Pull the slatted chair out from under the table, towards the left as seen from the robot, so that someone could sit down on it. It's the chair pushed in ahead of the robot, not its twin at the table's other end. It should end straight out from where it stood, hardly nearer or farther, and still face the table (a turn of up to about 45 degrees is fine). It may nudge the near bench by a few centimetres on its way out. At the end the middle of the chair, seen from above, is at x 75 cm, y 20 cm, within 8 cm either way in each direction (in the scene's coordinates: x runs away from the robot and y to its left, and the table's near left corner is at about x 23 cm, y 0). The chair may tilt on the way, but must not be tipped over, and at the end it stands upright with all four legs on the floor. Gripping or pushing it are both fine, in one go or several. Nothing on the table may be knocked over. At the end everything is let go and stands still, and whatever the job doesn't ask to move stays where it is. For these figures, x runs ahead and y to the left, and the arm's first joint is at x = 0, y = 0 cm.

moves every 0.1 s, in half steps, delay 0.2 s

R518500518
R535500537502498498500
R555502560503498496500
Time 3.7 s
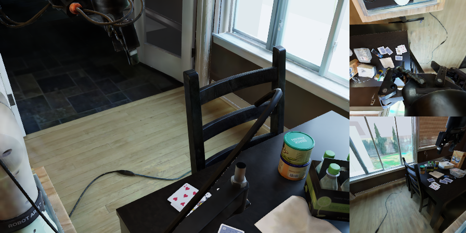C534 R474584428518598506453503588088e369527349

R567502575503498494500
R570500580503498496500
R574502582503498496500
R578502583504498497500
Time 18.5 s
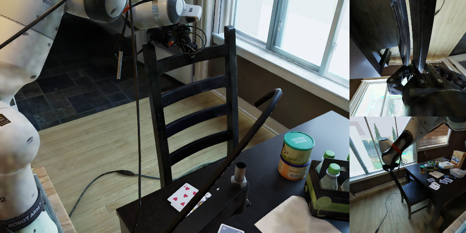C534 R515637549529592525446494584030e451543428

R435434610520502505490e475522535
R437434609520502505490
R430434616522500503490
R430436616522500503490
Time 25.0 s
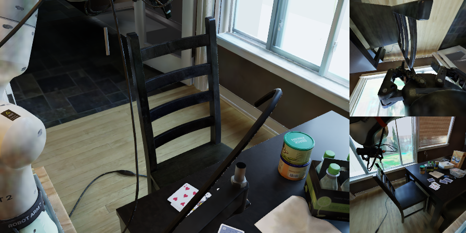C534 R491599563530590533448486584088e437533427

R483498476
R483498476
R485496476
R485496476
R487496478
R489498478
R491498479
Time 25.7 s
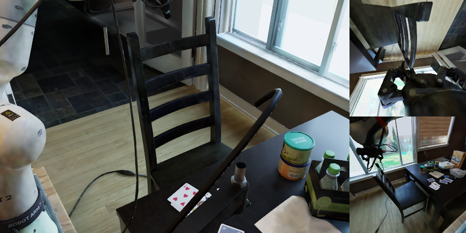C534 R490599563529590533447486584088e437533427

R492500481
R492498481
R492498481
R492498481
R492498481
R492498483
R492498483
R494498485
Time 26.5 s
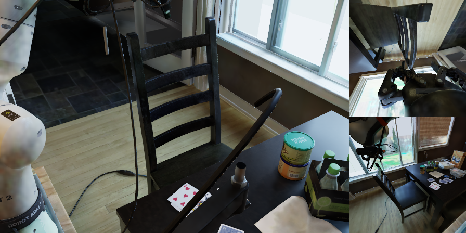C534 R490599562529590533447487584088e436532426

R494498485
R496500487
R497500490
R499500492
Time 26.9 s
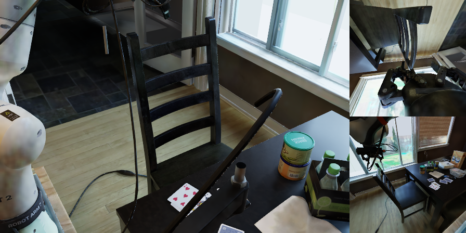C534 R489599561529590532447487584088e436532426

R499500492
R499498492
R499498494
R499498494
R499498496
R501498496
R501498496
R501498496
R501500496
R501500496
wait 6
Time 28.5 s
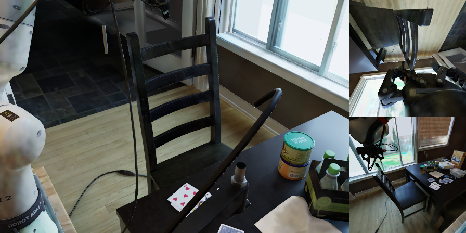C534 R489599560529591531447488584088e436531425

done
